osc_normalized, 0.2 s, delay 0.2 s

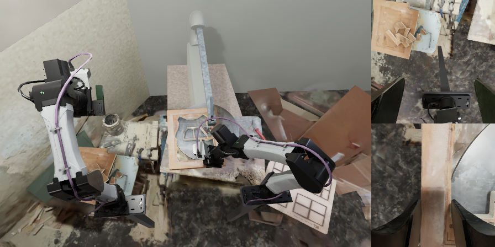R 155 -74 28, -3 66 -75, 100 3 -1, 36. L 272 351 316, 48 -2 -87, -2 -100 1, 87. Camera -172 40 993, 48 -3 -87, -7 -100 -1

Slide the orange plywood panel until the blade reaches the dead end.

[0.017, 0.004, -0.002, 0.000, 0.002, 0.014, 0.49, 0.000, 0.000, 0.000, 0.000, 0.000, 0.000, -1.00]
